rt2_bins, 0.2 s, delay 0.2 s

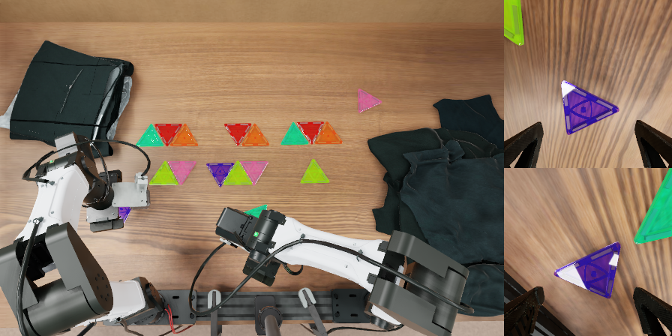R 111 -16 36, -3 -5 -100, 89 -45 -1, 85. L 222 342 43, -3 -1 -100, -99 -14 3, 85. Camera 26 28 899, 32 0 -95, -1 -100 0

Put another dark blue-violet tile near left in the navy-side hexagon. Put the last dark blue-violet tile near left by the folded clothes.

0 128 128 128 127 128 128 18 128 128 128 128 128 128 18
